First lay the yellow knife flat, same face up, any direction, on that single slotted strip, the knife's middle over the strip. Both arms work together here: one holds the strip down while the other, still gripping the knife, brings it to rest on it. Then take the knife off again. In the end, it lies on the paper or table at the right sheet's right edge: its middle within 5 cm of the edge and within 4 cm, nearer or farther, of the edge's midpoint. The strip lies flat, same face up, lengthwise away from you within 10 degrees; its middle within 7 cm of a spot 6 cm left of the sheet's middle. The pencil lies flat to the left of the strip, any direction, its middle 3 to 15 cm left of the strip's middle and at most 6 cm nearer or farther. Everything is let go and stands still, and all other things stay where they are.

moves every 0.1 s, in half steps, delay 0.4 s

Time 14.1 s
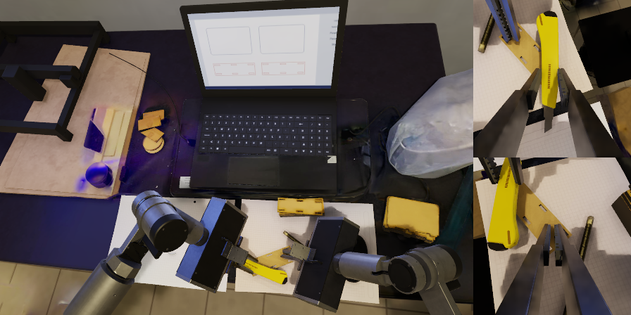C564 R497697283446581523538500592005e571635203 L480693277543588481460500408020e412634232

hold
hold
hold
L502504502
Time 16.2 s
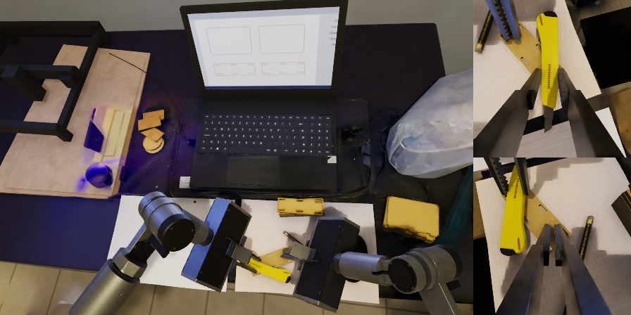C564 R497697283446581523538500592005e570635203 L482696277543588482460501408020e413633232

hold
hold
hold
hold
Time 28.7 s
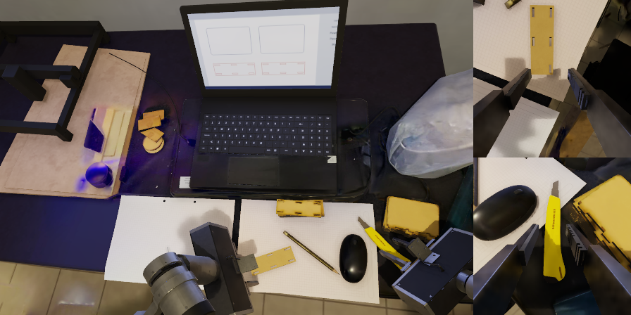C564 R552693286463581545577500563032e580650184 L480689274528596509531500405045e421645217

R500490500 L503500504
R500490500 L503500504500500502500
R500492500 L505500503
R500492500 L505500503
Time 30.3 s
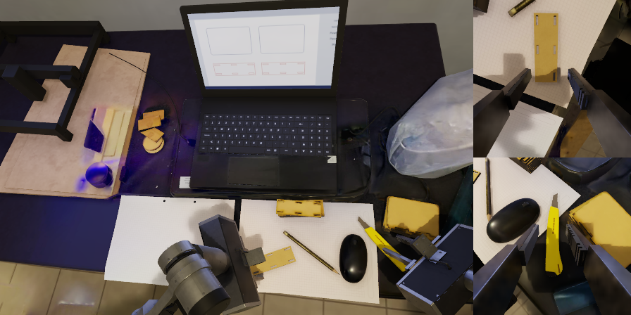C564 R552686286463581545577500563032e580649186 L482689276525596508530500405045e424642220

R500494500 L502500502
hold
hold
hold
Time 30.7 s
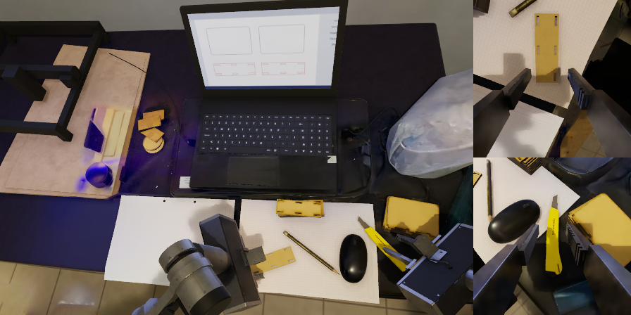C564 R552685286463581545577500563032e580649186 L483689277525597508530500405045e424641220

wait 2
R444500506502492502500e487496506
R324502512505476505500e455482521
R247506501505468505500e432472530
R300504487504474501500e445474522
R420500492502488500500e477488509
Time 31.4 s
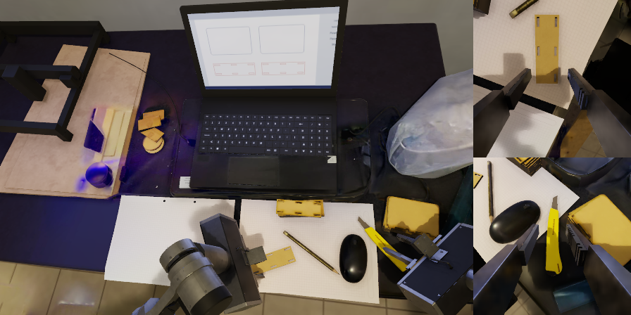C564 R550684286463581545577500564032e578648187 L483689277525596508530500405045e424641220

R488498500
hold
hold
hold
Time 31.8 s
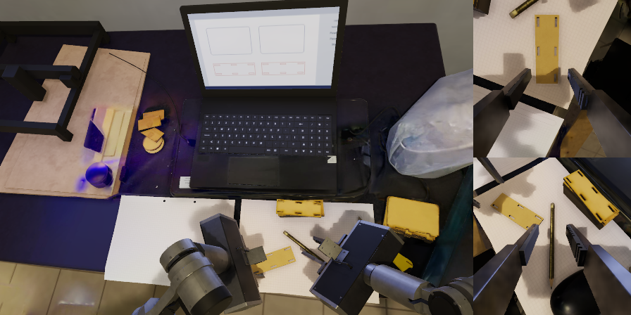C564 R510685285453579539564500577032e569644191 L483689277525596508530500405045e424641220

R500508502500502500491 L501506504
R502516502500502500491 L501512506
R502514500 L503510504
R500512502 L502510502500502502500
R500514502 L501510504
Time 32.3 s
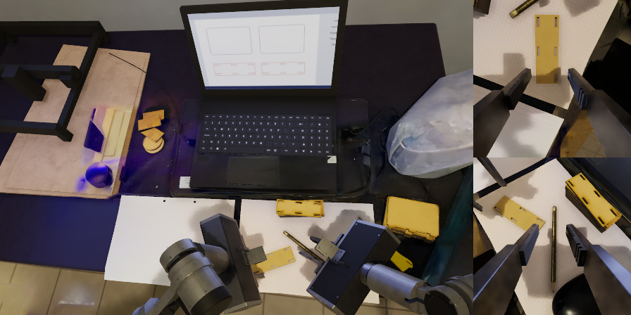C564 R509685286453579539564499577030e568644191 L483690277525596508530500405045e424641220

R502514502500502500500 L501510504
R502510500 L500506502
R500508500 L500506500
R500510500 L500508500
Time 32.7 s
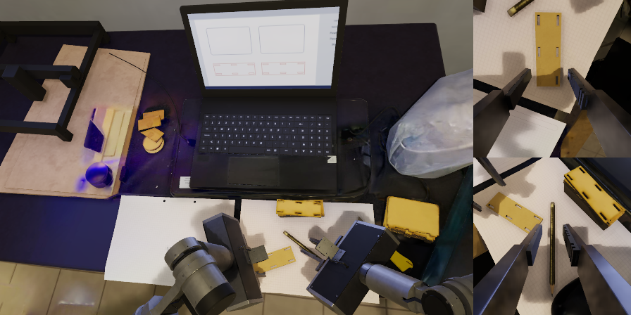C564 R510688286453579540565500576024e568644191 L483692278525597508530500405045e424641221

R500510500 L500506500
R500508500 L500506500
R500508500 L500506500
R500508500 L500506500
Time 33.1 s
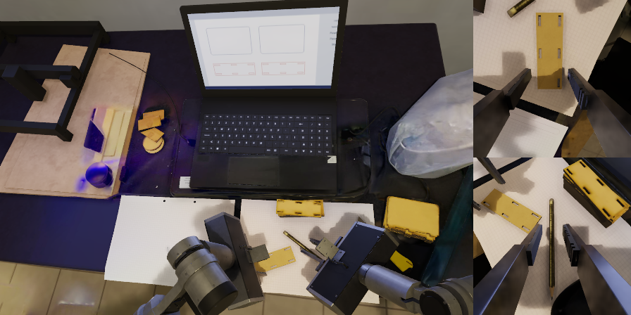C564 R510691286454579540565500576024e568645190 L484693278525597508530500404045e424641221

R500506500 L500504500
R500506500 L500504500
R500506500 L500504500
R500504500 L498504500
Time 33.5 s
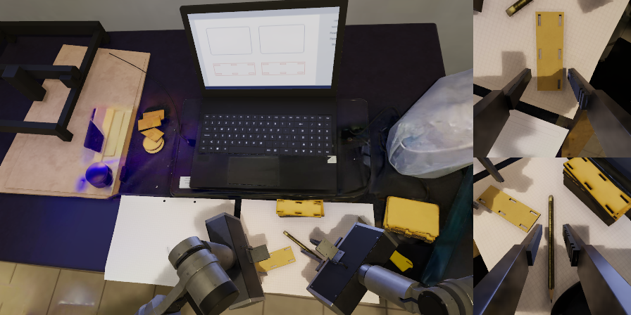C564 R510692286454579540566500576024e568645190 L484694278525597508530500404045e424641221

R500502498 L500504500
R500504498 L500504500
R500506500 L500504500
R500506500 L500504500
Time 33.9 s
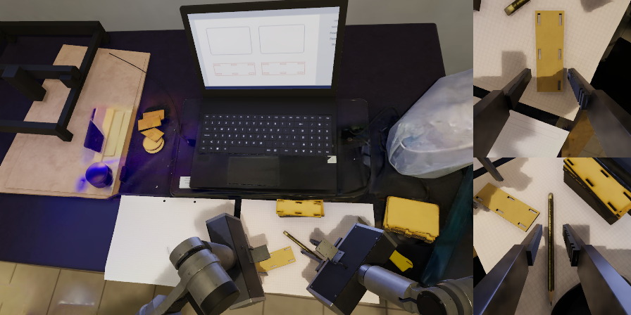C564 R510694286454579540566500576024e568645190 L484695279525596508530500404045e424641220

R500504500 L500504500
R500504500
R500504500 L498504498
R498504500 L500504500
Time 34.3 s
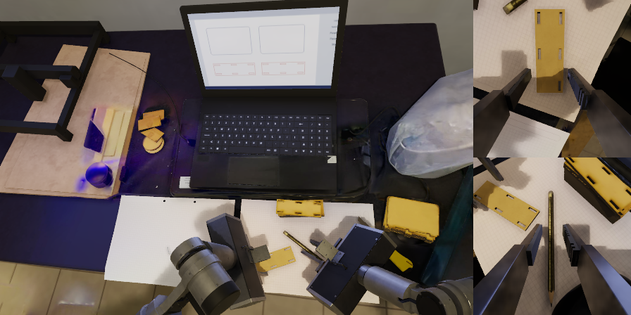C564 R510694286454579540566500575024e568645189 L484696279525597508530500404045e424641220

R500504500 L500504500
hold
hold
hold
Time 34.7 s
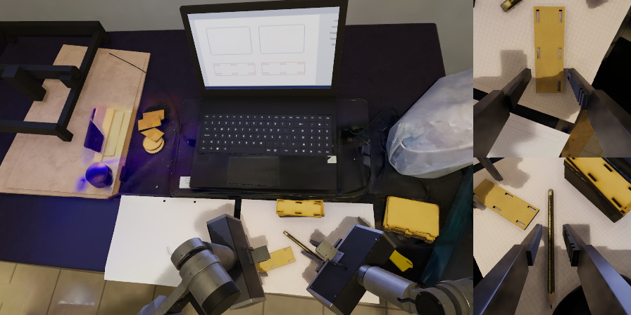C564 R510695286454579540566500575024e568645189 L484697278525597508530500404045e424642220

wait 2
R498504500 L500504500
R498508498 L500508500
R498508498 L500508500
R500506498 L500508500
R500502498500500500481 L498504500500502500484
R500500500500500500481 L498502500500502500484
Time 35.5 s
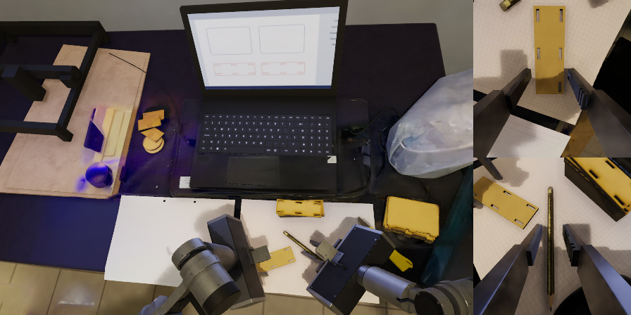C564 R510696286454579540566500575024e568646189 L484697279525596508530500404045e424642220

R500500500500500500491 L500500500500500500493
L500500500500500500495
L500500500500500500495
L500500500500498500495
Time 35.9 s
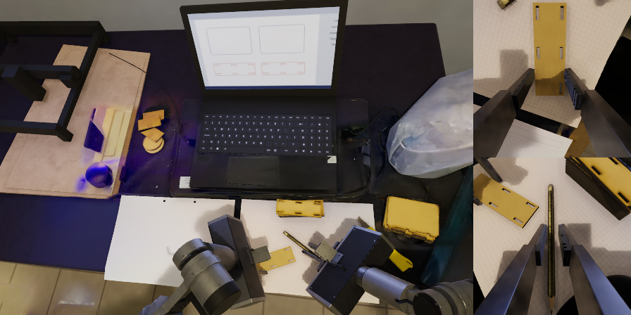C564 R510697286454579540566500575011e568646189 L484698279525596508529500404036e424642220

R500490500 L500494500500500500505
R500478500 L500490498
R500474500 L500490500500486500500
R500474502 L502488502500472498500
R500474502 L506490499500472500500
R500476500 L510494497500472500500
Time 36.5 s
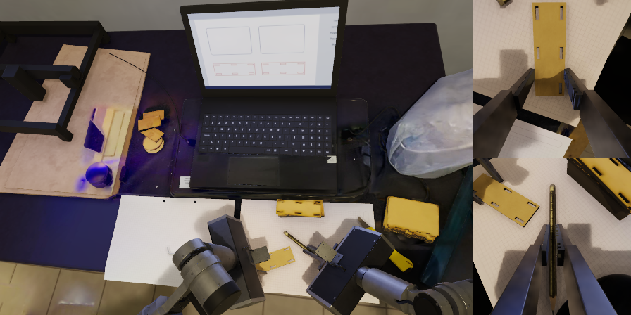C564 R510696286454579540565500576007e568646189 L484698278525597508529500404035e424642219

R500474500 L512496496500470500500
R500474500 L510496497500470500500
R504476499 L512498498500472500500
R508476499 L512500498500472500500
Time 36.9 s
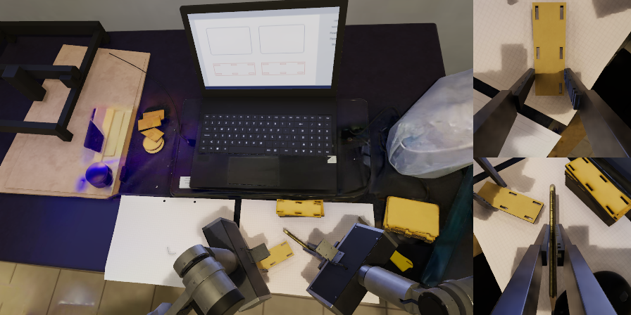C564 R510691286454579540565500576007e568645190 L484696279523597512546500411035e426643217

R516484498 L512498496500470500500
R522490499 L512498496500470500500
R524494497 L512498498500472500500
R524498497 L512500496500474500500
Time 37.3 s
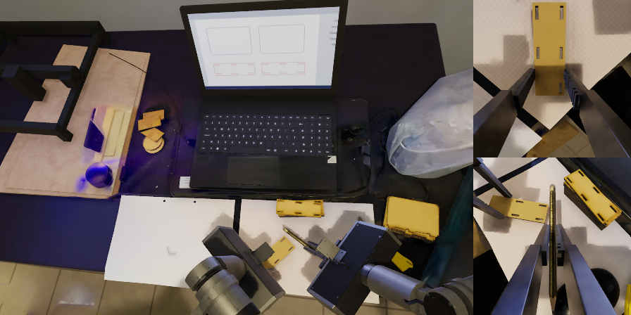C564 R510686285454579540565500576007e569644191 L487695278520597517565500424035e431643213

R516500498 L508500497502484500500
R514500498 L506500499502486500500
R516500498 L508500499500480500500
R516500498 L508498499500482500500
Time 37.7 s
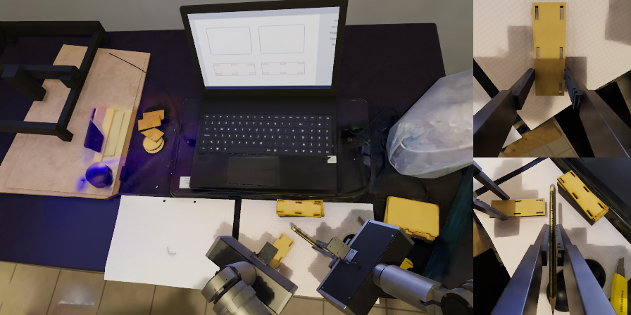C564 R515683285454579540565500576007e571645191 L489695278515597521581500441035e436643210

R516500498 L508498499500484500500
R516500498 L506500497500484500500e501496506
R514500498 L506498499500484500500e497498508
R510500499 L504500499500486500500
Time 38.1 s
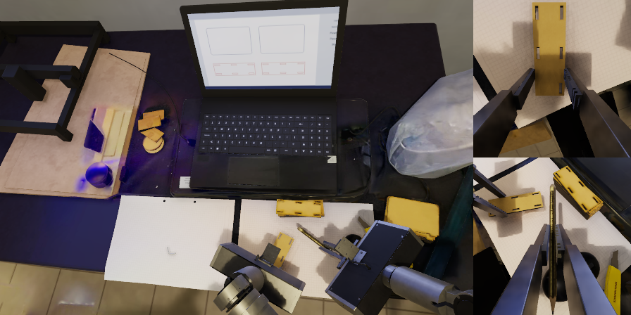C564 R518683285454579540565500576007e573646190 L490695277512596523588500452035e439642208

R510500499 L506498499500488500500
R510500499 L504500499500490500500
R510500501 L504500499500490500500
R508498499 L504498499500490500500e495498509
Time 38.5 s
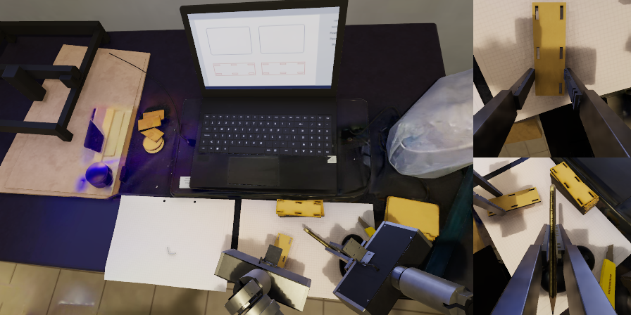C564 R521683284454579540565500576007e574646190 L492695277510597524593500463035e441642208

R508498499 L504498499500492500500e492498511
R506500499 L502498502502492500500
R504500499 L502498502502494500500
R504500499 L502500500500496500500
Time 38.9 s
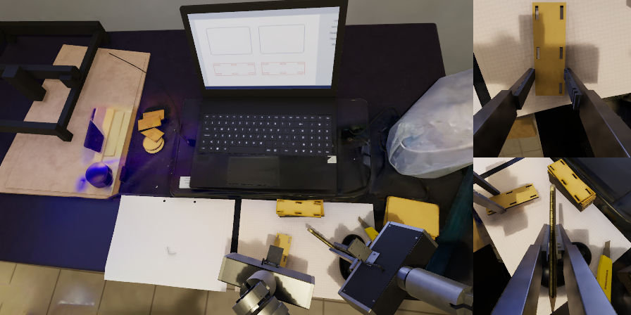C564 R523683284454579540565500576007e575647190 L493695276508597524596500471035e442641208

R506500499 L502500500500494500500
R506500499 L502500500500494500500e492498511
R504500499 L502500500500494500500e490498514
R504500499 L500498502
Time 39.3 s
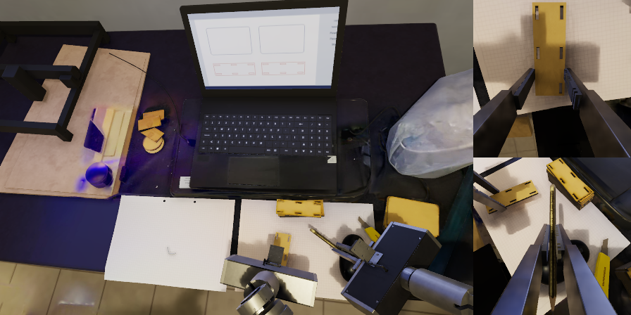C564 R524683284454579540565500576007e576647189 L493695277506597525597500476035e442640209

R504500499 L502498500500496500500
R504500499 L502498500500494500500
R506500499 L502500500500494500500
R506500499 L502500500500494500500
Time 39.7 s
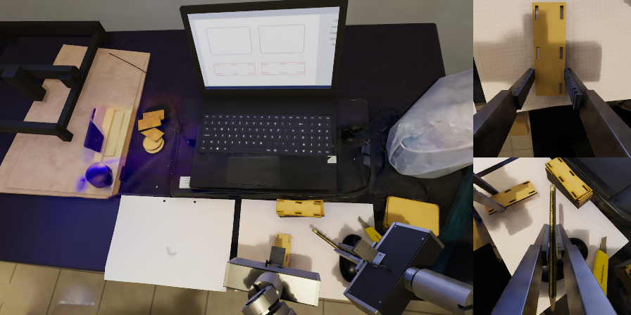C564 R525683284454579540565500576007e577647189 L494695276505597525598500480035e441640210

R504498499 L504498501500494500500e494498511
R504498499 L504498501500494498500e492498513
hold
hold
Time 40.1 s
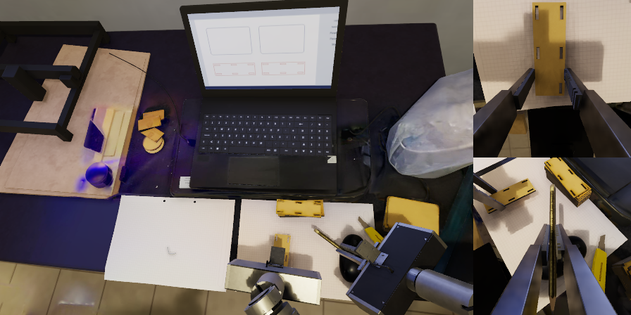C564 R526683283454579540565500576007e577647189 L494696276504597525599500483035e442639211

hold
hold
hold
L499506504
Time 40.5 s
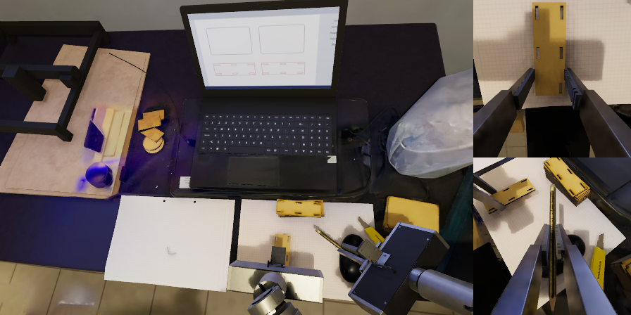C564 R527683283454579540565500576007e577647189 L495695276504597525599500486035e442639212

L501514508
L501512504
L500508502
L500508500
L500508500
L500506500500500500514e491500507
L500500500500500500508e491500509
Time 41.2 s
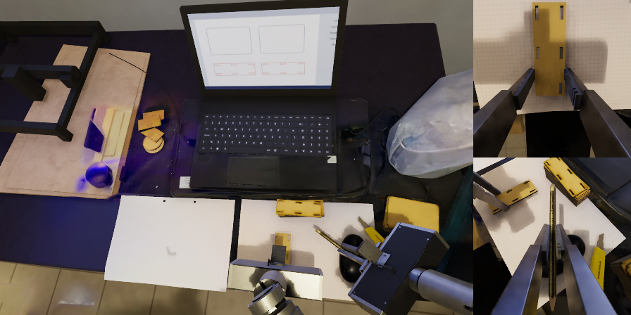C564 R527683283454579540565500576007e577647189 L495697277504597525599499486035e441639212

hold
hold
hold
hold
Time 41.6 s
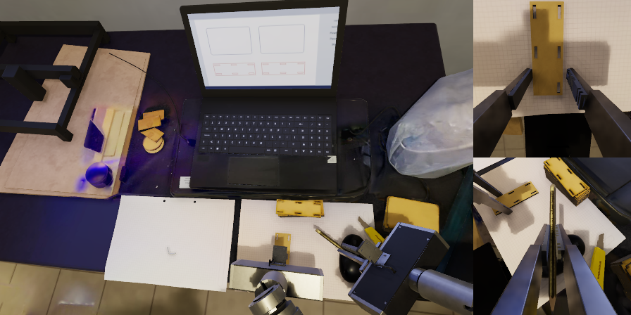C564 R527683283454579540565500576007e577647189 L495698277505597525599499486043e440639213

hold
L500490500
L500478500
L500474500
L500476500
L500476500
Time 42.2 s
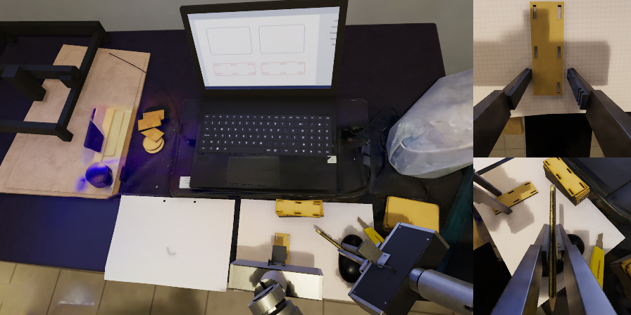C564 R527683283454579540565500576007e577647189 L495698277504597525599499487043e440639213

L500474500
L500486500
Le493498509
Le493498507
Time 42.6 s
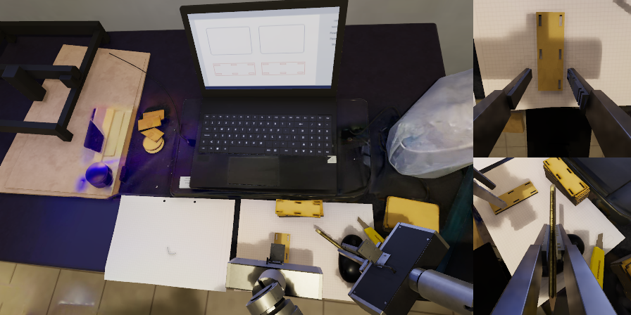C564 R527683283454579540565500576007e577647189 L494693277504597525599500487043e441638214

hold
hold
hold
L496498501e498502498
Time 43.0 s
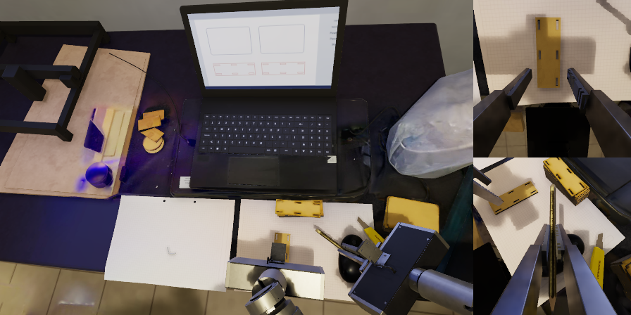C564 R527683283454579540565500576007e577647189 L495691277504597525599499486043e441637215

L486494500500504498500e491508495
L472490502497508496500e482518490
L452488503497510494500e476524487
L434484504499512492500e467532481
L418482504501514494500e462534477
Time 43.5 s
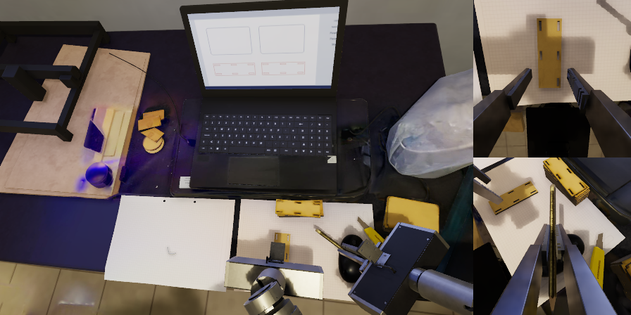C564 R527683283454579540565500576007e577647189 L494690277505597525599499486043e440638215

L401480502503512493500e460534476
L387478499505512495500e457534472
L378480494508512499500e457532470
L375480490508510501500e459528470
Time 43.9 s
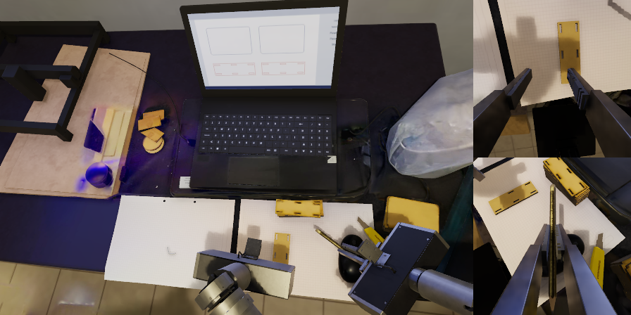C564 R527683283454579540565500576007e577647189 L482686278512596524597494476043e434643212

L380480483510508501500e461524471
L390480480510508503500e463522471
L408484477509506505500e470516478
L433488482507504505500e479512483
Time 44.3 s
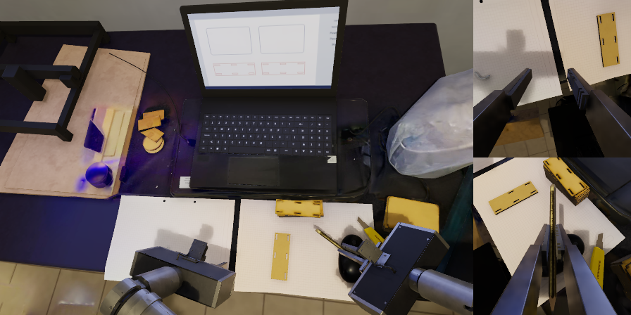C564 R527683283454579540565500576007e577647189 L457681278517595528594493466043e425650206

L460494490e488506490
L485498496e495502497
hold
hold
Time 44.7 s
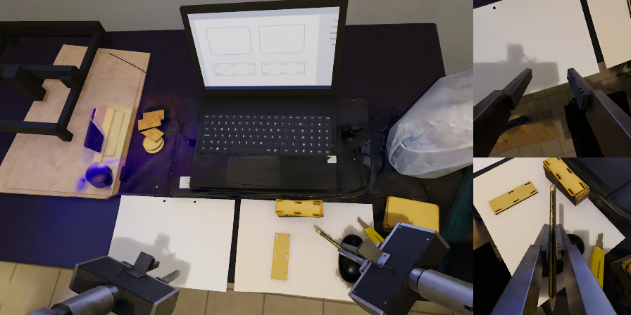C564 R527683283454579540565500576007e577647189 L435677274516593534592498461043e419654201

hold
hold
R482502503e494498503
R436508507496504503500e478488513
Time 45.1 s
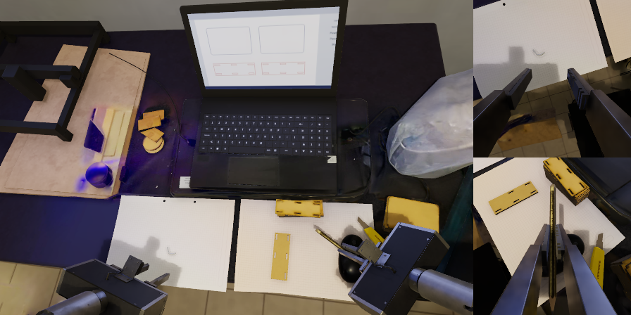C564 R527683283454579540565500576007e577647189 L431676273515593534592500461043e417654200

R382516511493508505500e455476525
R346520509492508503500e438466531
R331522505496510501500e430458533
R340524499500512498500e427454527
R364524498504512497500e430454520
R395518501508510497500e440458515
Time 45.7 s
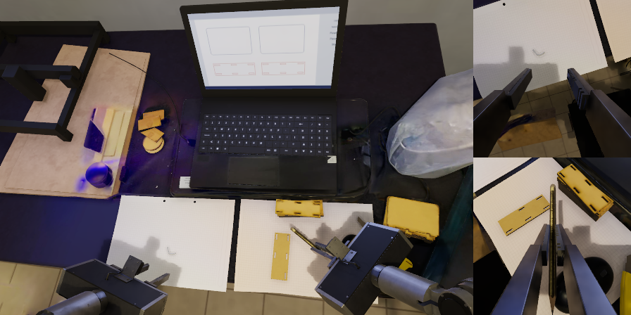C564 R509686285454580539569505573007e571644192 L431676273515593534592500461043e417654200

R430512504509508495500e455466509
R460504504508504497500e472478504
R486500502e490492501
hold
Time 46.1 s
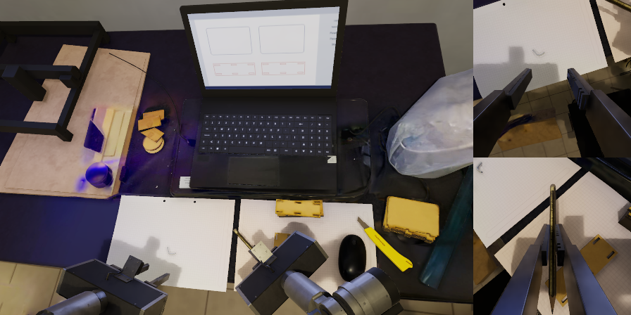C564 R477692285458580543575504565007e557635198 L431676273515593534592500460043e417654200

hold
hold
hold
R500508500
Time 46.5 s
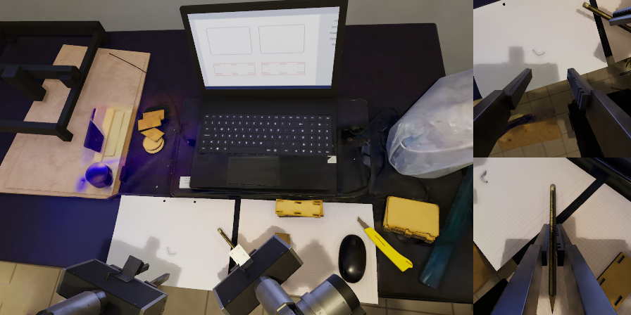C564 R470692286461579548577500564007e551630199 L431676273515593534592500460043e417654200

R500514500
R500514500
R500514500
R500512498
R500510500
R500508500
